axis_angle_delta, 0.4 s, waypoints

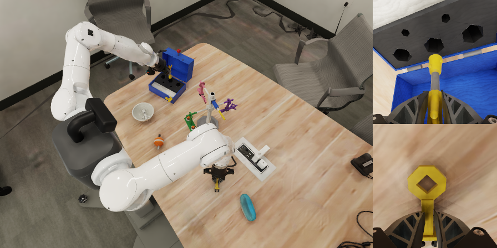R 360 -284 15, -20 -24 -95, 78 -63 0, 11. L 554 393 147, 57 -1 -82, 4 100 1, 13. Camera 44 -447 1146, 31 41 -86, 79 -61 0

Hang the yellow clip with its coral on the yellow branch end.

right position: -0.1 0.0 0.9; rotation: 0.17 0.98 0.10 0.1; gripper: 0.4
left position: 0.0 0.0 0.0; rotation: -0.27 -0.26 0.93 0.1; gripper: 0.7
